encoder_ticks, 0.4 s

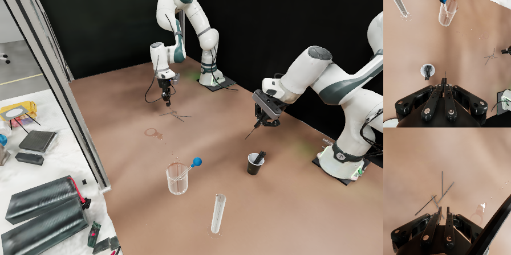R joints -49 35 68 -133 -37 145 -98, 481 -299 95, 0 22 -97, 61 77 18, 17. L joints -11 -33 -24 -157 -35 138 -10, 338 268 250, 13 -31 -94, -1 -95 31, 2. Camera 924 659 789, -41 -64 -65, -84 54 0
1489,2451,2818,533,1623,3703,931,17,1918,1678,1774,264,1649,3620,1939,2

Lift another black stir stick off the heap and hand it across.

1543,2484,2759,574,1537,3663,855,16,1956,1638,1728,255,1734,3586,1878,0
